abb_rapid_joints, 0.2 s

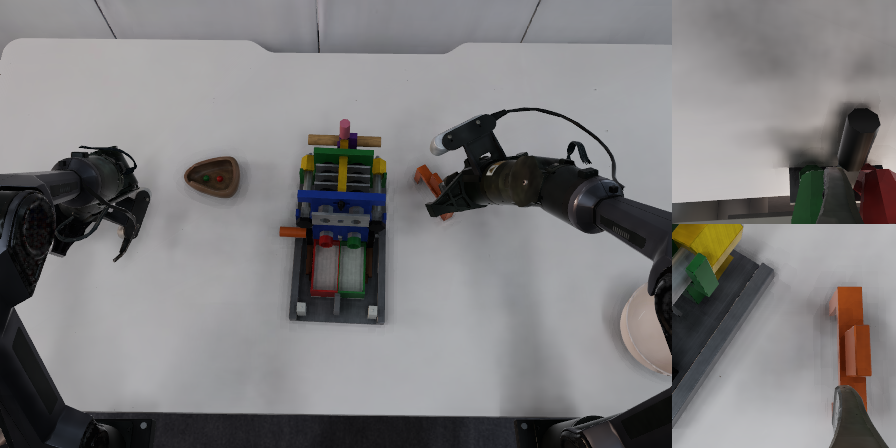R joints 15 100 -51 18 15 -31, 374 -186 111, 42 25 -87, 49 -87 -1, 28. L joints -3 120 -58 61 46 48, 353 430 58, 12 62 -77, -98 18 0, 40. Camera -1 1 858, 38 0 -92, -1 -100 0
T_ROB_R: MoveAbsJ [14.6,99.8,-50.6,17.8,15.3,-31.4], vmax, fine, tool0;
T_ROB_R: g_MoveTo 28.1;
T_ROB_L: MoveAbsJ [-3.0,119.6,-57.9,61.2,45.9,47.7], vmax, fine, tool0;
T_ROB_L: g_MoveTo 40.2;

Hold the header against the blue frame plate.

T_ROB_R: MoveAbsJ [14.7,100.5,-50.7,18.8,13.9,-32.7], vmax, fine, tool0;
T_ROB_R: g_MoveTo 27.5;
T_ROB_L: g_MoveTo 40.5;
